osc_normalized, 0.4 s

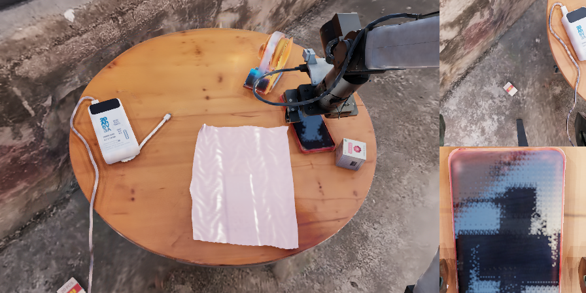R 441 -297 23, 32 4 -95, 8 -100 -1, 97. L 272 348 319, 47 -2 -88, -3 -100 0, 98. Camera 6 -31 529, 58 -9 -81, -10 -99 5

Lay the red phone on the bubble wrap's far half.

[0.002, 0.005, -0.002, 0.003, 0.001, 0.002, -1.00, 0.000, 0.000, 0.000, 0.000, 0.000, 0.000, -1.00]
